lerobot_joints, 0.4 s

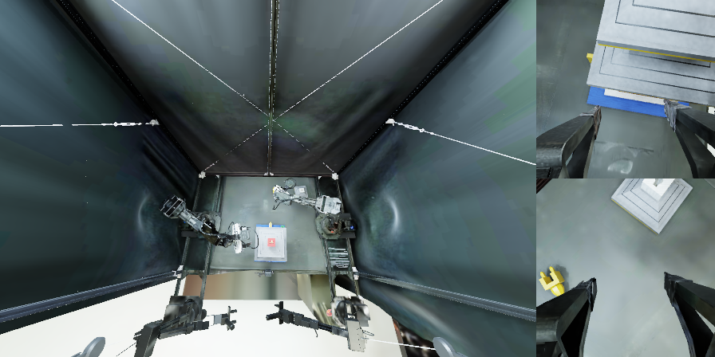R joints -19 19 -2 -28 90 119, 213 -135 138, 36 -41 -84, -69 -72 5, 61. L joints -32 -19 24 34 55 -57, -105 115 253, 12 -67 -74, -98 -20 2, 60. Camera -180 15 1234, 43 -1 -90, 1 -100 1
{"right_j1.pos": -18.6, "right_j2.pos": 18.6, "right_j3.pos": -1.6, "right_j4.pos": -28.0, "right_j5.pos": 90.4, "right_j6.pos": 119.2, "right_grip.pos": 95, "left_j1.pos": -31.7, "left_j2.pos": -19.3, "left_j3.pos": 24.4, "left_j4.pos": 34.3, "left_j5.pos": 54.8, "left_j6.pos": -57.3, "left_grip.pos": 93}

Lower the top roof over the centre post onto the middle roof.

{"right_j1.pos": -30.5, "right_j2.pos": 28.3, "right_j3.pos": -0.4, "right_j4.pos": -29.3, "right_j5.pos": 97.2, "right_j6.pos": 140.6, "right_grip.pos": 95, "left_j1.pos": -32.0, "left_j2.pos": -18.6, "left_j3.pos": 24.6, "left_j4.pos": 34.8, "left_j5.pos": 55.2, "left_j6.pos": -57.7, "left_grip.pos": 93}
